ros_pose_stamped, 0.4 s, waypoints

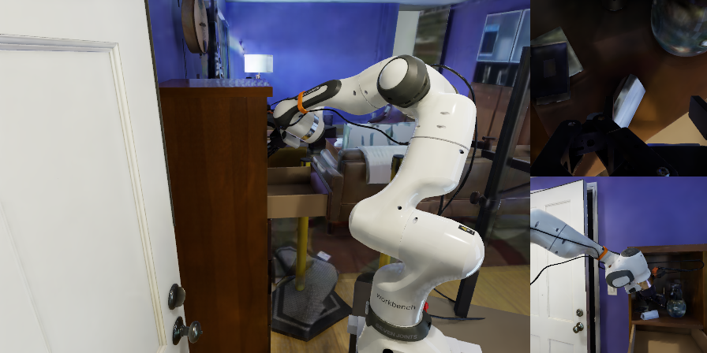R 504 499 -300, 7 64 -77, 98 -18 -6, 70. Camera -618 113 102, 88 29 -37, 31 -95 0
pose: {position: {x: 0.5039, y: 0.4986, z: -0.2997}, orientation: {x: -0.730, y: -0.592, z: -0.245, w: 0.240}}
gripper: {position: 0.0703}

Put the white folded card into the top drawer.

pose: {position: {x: 0.4832, y: 0.5292, z: -0.3500}, orientation: {x: -0.730, y: -0.592, z: -0.244, w: 0.239}}
gripper: {position: 0.0700}
